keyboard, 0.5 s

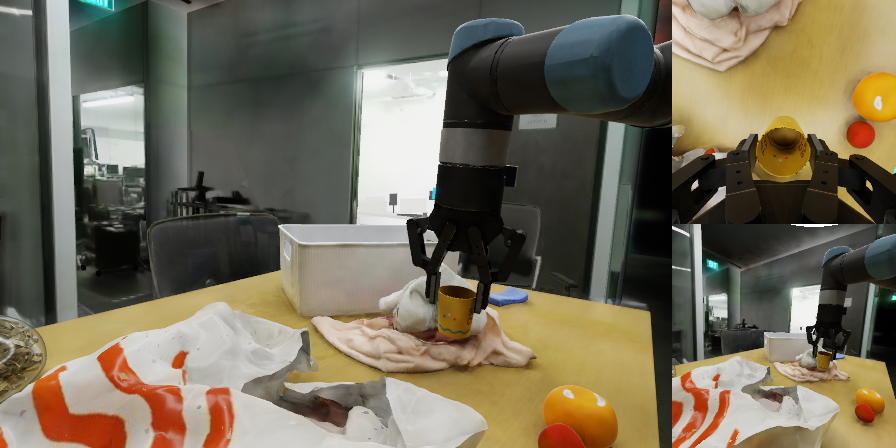R 152 141 506, -2 100 6, 90 4 -44, 44. Camera 301, 1 12 99, 100 -4 0

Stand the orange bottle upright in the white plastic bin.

> a13 r28 w53 x40
